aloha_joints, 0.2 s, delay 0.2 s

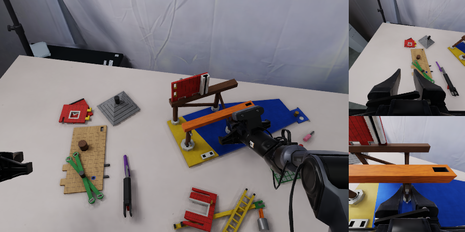R joints 7 127 -60 -40 -37 21, 502 -154 59, 75 47 -47, 53 -85 0, 15. L joints 29 42 -30 -21 43 29, 210 349 211, 70 11 -70, 16 -99 0, 31. Camera -16 -55 734, 60 10 -79, 16 -99 0
[0.501, 0.739, -0.519, -0.371, 0.757, 0.500, 0.31, 0.129, 2.210, -1.049, -0.696, -0.641, 0.370, 0.15]

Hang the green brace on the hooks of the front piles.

[0.501, 0.739, -0.519, -0.371, 0.757, 0.500, 0.31, 0.239, 2.169, -0.959, -0.477, -0.652, 0.238, 0.00]
